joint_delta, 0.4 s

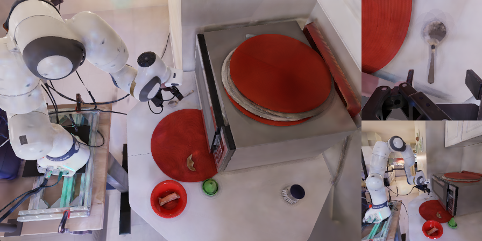R joints 20 20 4 -143 -25 184 17, 475 271 83, 29 19 -94, -55 84 0, 73. Camera 459 -368 1028, 3 46 -89, 100 -8 -1

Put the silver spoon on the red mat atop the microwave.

R554602444559501549508467
